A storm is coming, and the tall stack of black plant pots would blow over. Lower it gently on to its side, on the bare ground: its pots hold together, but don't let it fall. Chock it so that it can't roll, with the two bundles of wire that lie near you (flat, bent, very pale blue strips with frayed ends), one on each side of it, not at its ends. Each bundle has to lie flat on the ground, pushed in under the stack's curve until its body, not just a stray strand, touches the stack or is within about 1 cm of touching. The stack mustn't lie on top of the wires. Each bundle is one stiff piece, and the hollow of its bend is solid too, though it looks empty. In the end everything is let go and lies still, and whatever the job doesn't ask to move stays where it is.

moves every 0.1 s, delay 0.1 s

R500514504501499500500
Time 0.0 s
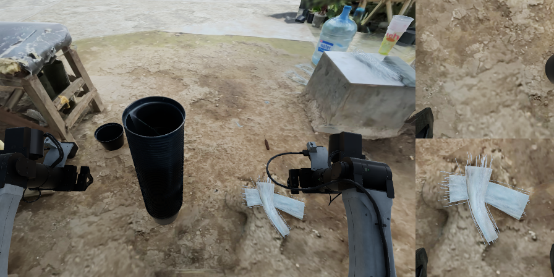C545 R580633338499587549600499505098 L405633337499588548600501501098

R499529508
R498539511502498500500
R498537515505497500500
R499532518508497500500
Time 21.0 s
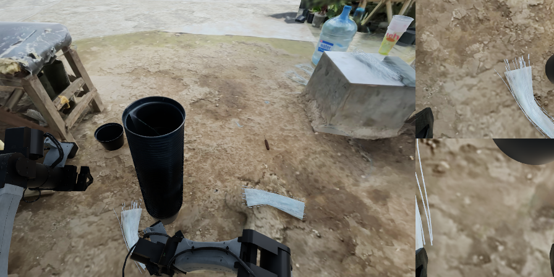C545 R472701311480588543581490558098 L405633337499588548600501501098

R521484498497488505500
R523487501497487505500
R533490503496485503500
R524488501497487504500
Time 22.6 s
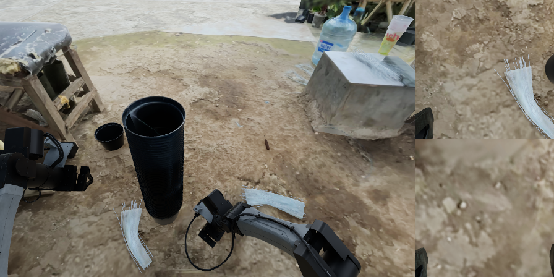C545 R514700332475593526556492583098 L405633337499588548600501501098

R515491509497482503500
R515490513497482503500
R520492518496481503500
R516493512496484503500
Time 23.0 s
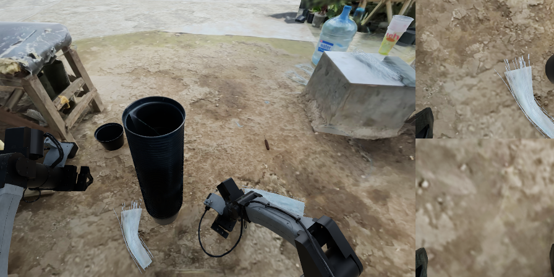C545 R523699339475595521547493588098 L405633337499588548600501501098

R514494510496483503500
R515494510496483503500
R520494516496482503500
R516493511497486503500
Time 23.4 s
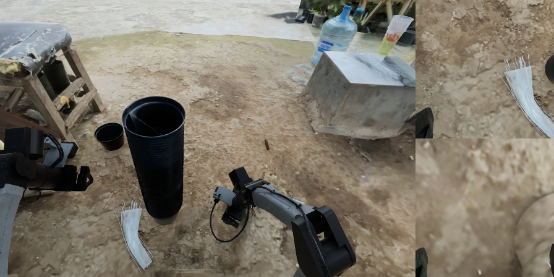C545 R532699348476596516538494592098 L405633337499588548600501501098

R515493510497485504500
R515493511496485504500
R519494517496484504500
R515494512496487504500
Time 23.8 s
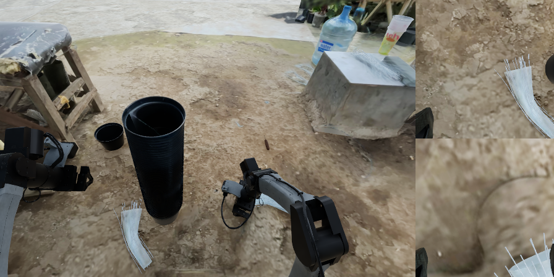C545 R541699356477596512529495595098 L405633337499588548600501501098

R513494508496487504500
R509493504496488504500
R509494506496489505500
R508494504496490505500
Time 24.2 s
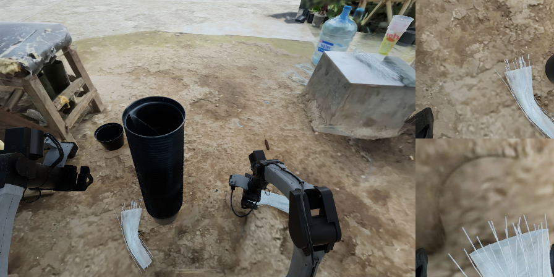C545 R548699364478597509521495598098 L405633337499588548600501501098

R505494502496491505500
R499494497497492506500
R497494496497493506500
R496494495497494506500
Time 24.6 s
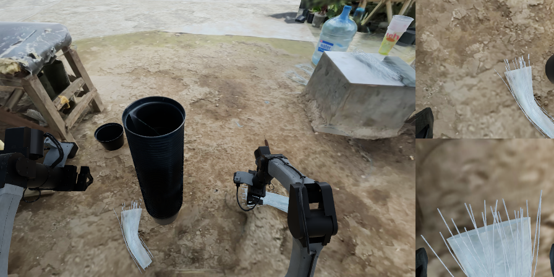C545 R553700367479597507516496599098 L405633337499588548600501501098

R496494498497494505500
R496494498497494505500
R497494498497494505500
R498494497497494505500
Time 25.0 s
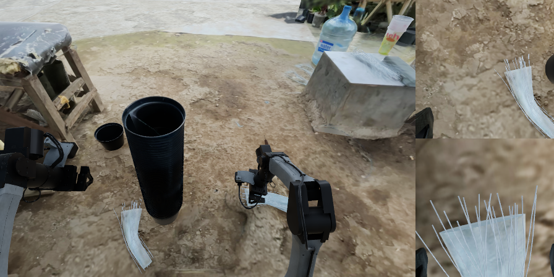C545 R555700369479598505512497599098 L405633337499588548600501501098

R497494495497495505500
R494494494497496505500
R492494492497497506500
R491494492497498506500
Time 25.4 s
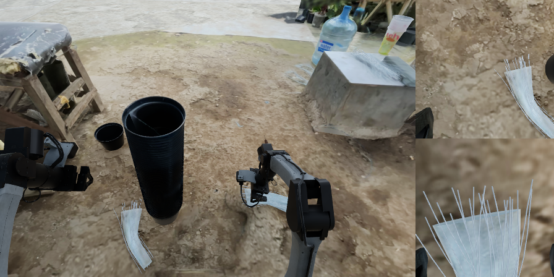C545 R556700370479598504509498600098 L405633337499588548600501501098

R491494492497498506500
R491494493497499506500
R492494494498499505500
R494495496499499504500
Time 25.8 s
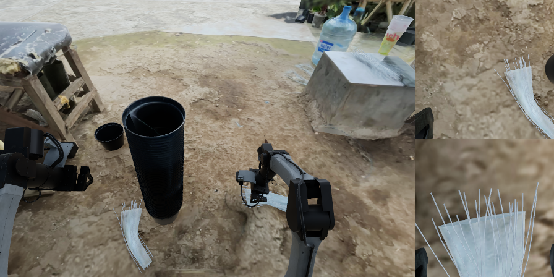C545 R556700369477597502508500600098 L405633337499588548600501501098

R496496498
R498497499
R499497500
R500498501
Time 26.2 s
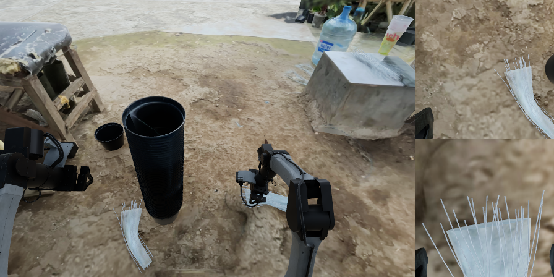C545 R554699368474597500507502600098 L405633337499588548600501501098

R501498501
R501498501
R501498501
R501498501
R501498501
R501498501
R501498501
R501498501
R501498501
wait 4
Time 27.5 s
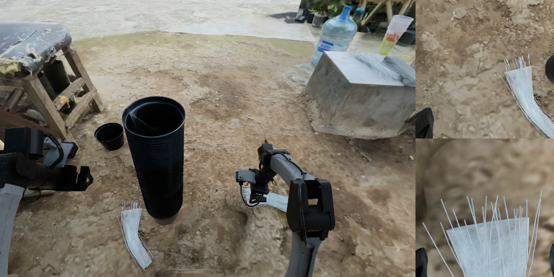C545 R554699368474597501507501600098 L405633337499588548600501501098

hold
L503507497500498500500
L506514495500496500500
L511525490500493500500
L514529488502491500500
L515531488503489501500
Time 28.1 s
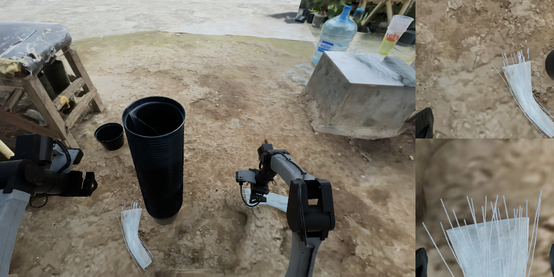C545 R554699368474597501507501600098 L408640335499589545600500503098

L513531490504487501500
L509525495504487501500
L508526495505487501500
L509527495505487501500
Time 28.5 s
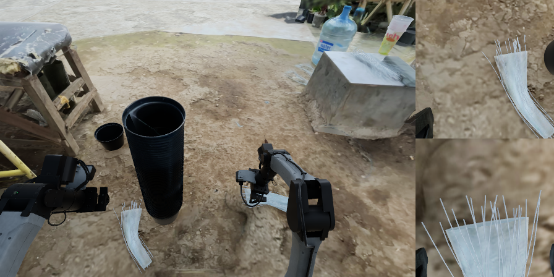C545 R554699368474597501507501600098 L415651330496590544600501509098

L512531493504487501500
L512531493504486500500
L512532494505485500500
L511533493505485500500
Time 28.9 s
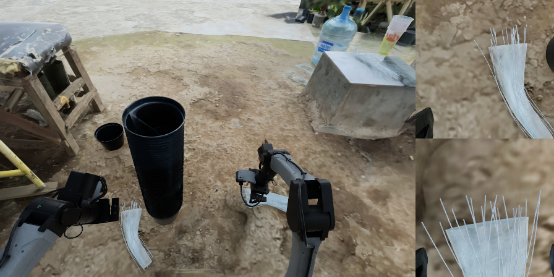C545 R554699368474597501507501600098 L421663326492590543599501516098

L505520497505487500500
L505520499505487500500
L508523498505487501500
L513532494504487501500
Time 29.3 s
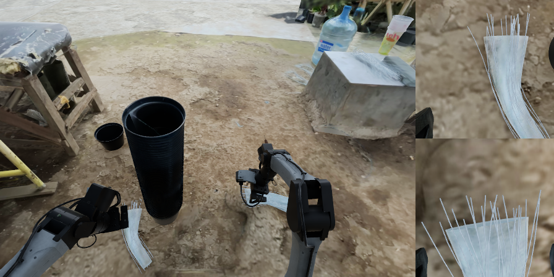C545 R554699368474597501507501600098 L426673324489589544597501524098

L514535493503487501500
L513535496504485501500
L510530498504485501500
L509525500505486501500
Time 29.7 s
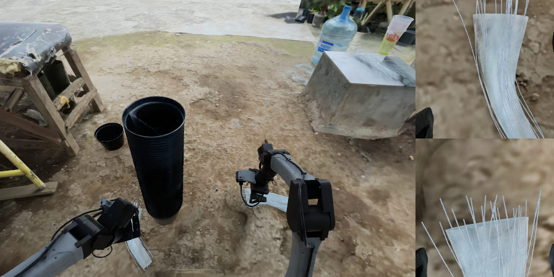C545 R554699368474597501507501600098 L433685320485590541595502530098

L507520502505487500500
L505517502505489501500
L503515502504491501500
L500510502503493502500
